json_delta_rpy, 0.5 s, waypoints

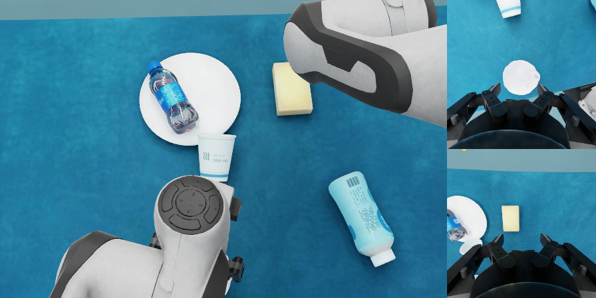R 550 -222 158, 0 0 -100, -3 -100 0, 85. L 231 41 120, -8 4 -100, -38 -93 0, 85. Camera 130 8 995, 32 -3 -95, -10 -99 0

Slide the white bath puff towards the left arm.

{"right": {"rotation": {"roll": -0.1, "pitch": 0.0, "yaw": 0.0}, "grip": 0.99}, "left": {"position": {"x": -1.1, "y": -1.9, "z": -40.3}, "rotation": {"roll": -0.1, "pitch": 0.1, "yaw": 0.0}}}
